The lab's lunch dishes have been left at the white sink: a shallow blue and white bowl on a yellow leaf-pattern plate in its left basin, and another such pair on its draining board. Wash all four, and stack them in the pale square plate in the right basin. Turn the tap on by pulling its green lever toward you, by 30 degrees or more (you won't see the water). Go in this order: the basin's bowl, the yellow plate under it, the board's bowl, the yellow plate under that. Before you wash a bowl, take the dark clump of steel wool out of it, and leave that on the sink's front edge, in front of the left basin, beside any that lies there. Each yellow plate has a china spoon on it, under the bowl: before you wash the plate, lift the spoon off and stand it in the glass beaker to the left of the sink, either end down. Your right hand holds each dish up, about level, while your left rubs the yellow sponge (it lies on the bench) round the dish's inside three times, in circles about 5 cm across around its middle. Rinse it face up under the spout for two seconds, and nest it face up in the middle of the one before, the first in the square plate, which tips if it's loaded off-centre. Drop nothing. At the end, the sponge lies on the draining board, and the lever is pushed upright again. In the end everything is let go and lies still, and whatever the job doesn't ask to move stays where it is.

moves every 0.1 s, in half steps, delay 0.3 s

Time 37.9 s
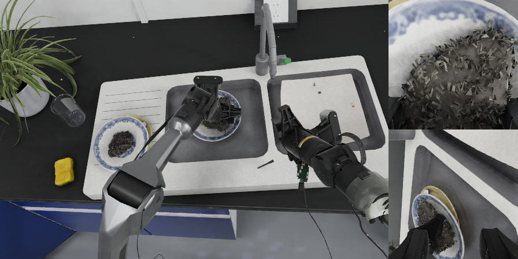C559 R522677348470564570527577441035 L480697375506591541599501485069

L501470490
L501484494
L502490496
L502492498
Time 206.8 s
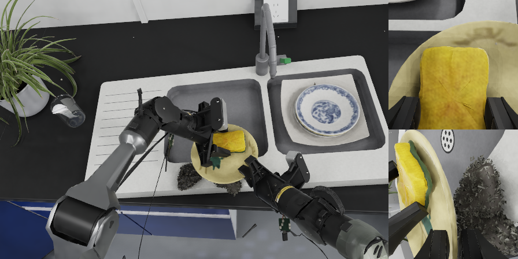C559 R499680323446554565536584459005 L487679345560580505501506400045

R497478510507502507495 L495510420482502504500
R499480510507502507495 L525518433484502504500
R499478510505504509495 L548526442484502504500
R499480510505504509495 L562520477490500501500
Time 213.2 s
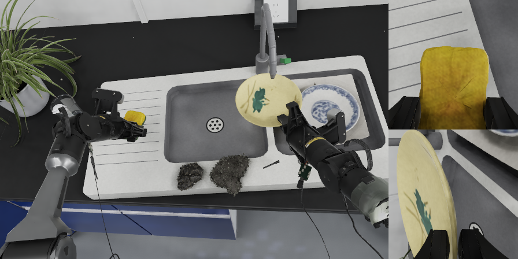C559 R525674352469552580520586452005 L423677358516586549596499472045

R504510500496502500495 L471570509503500508500
R504510500 L479540506503500508525
R504510500 L482524504503500508525
R506510499 L484516502501500506514
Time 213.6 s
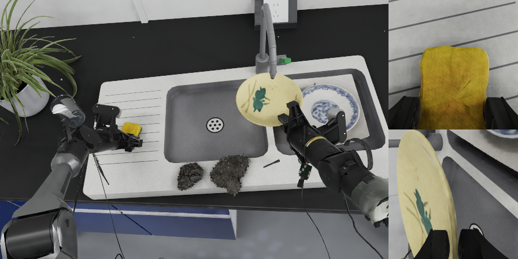C559 R525673352469552580519586452005 L415695360515586549596499473045

R506510499 L486516500
R506510501 L486490502501500506500
R508510501496502498495 L486466504505500506500
R508510501 L488426499504500504500
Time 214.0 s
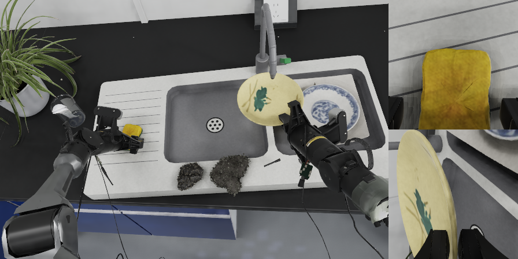C559 R525673352470552580518586452005 L415697361514585550596500473069

R506510501 L488394497507500505500
R506510501 L494388462507492507500
R506510501 L498398430509482509500
R506508499 L505418399517474508500
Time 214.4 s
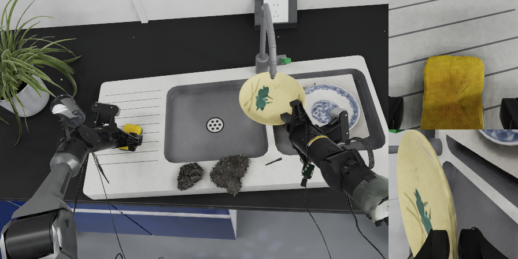C559 R527674353470552580518586451005 L415690361515585551596499473069

R504508500 L509440384523470506500
R504508500498500498495 L508456388525472503500
R504508500 L503460403526476501500
R504508500 L498474432520484502500
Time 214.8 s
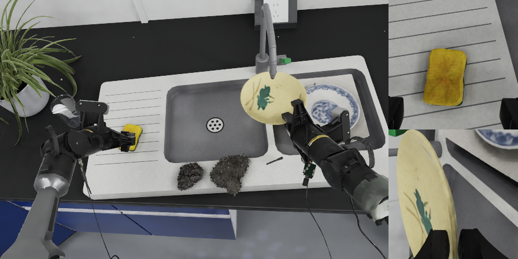C559 R527674353471552580518586451005 L417672348508581558598502483069

R504508500 L495486456512490503500
R504508500496502498495 L492500487507496505500
R504508500 L490510503501498508500
R516506500496504498495 L487514511499500510500
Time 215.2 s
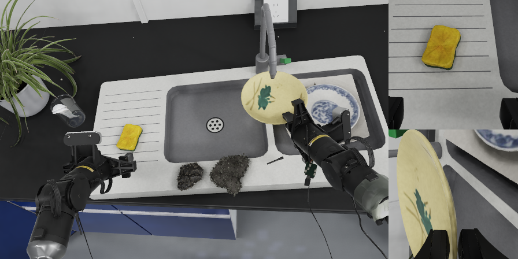C559 R528674353471552581518586451005 L420664330502574568600500496069

R526504501494508499495 L487516513499500510500
R559504502490514497495 L488514515501502510500
R585504503483520496495 L488514517501502510500
R609508504479526494495 L488514517501502510500
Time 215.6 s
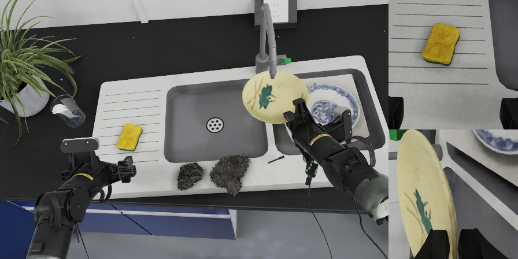C559 R529674354472552581518585451005 L421663327502573569600499498069

R621510505475530493495 L488512517501502510500
R613526504475528495495 L488512517501502510500
R603540503473524495495 L488512517501502510500
R572544500477516496495 L488512517501502510500
